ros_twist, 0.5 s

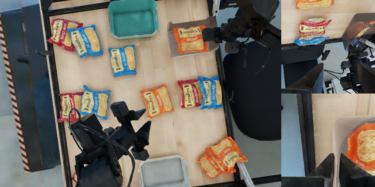R -326 -191 77, 12 -2 -99, 99 -1 12, 2. L 3 59 263, -62 -37 -69, 24 -93 28, 37. Camera 9 -2 799, 0 -2 -100, -99 15 0

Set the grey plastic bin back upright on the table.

right_twist: {linear: {x: -0.001, y: -0.003, z: -0.021}, angular: {x: 0.00, y: 0.00, z: -0.01}}
right_gripper: {position: 0.000}
left_twist: {linear: {x: 0.000, y: 0.000, z: 0.000}, angular: {x: 0.00, y: 0.00, z: 0.00}}
left_gripper: {position: 0.039}
